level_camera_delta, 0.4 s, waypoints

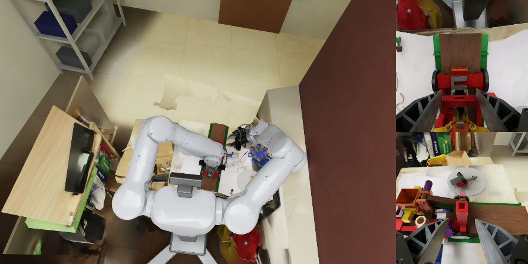R 193 1193 585, -69 71 13, 19 0 98, 35. L 101 1238 431, 4 100 2, -98 3 22, 45. Camera 1355, 2 88 48, 100 -2 0

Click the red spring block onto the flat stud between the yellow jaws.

R500500500500500500501 L502503505501499501455
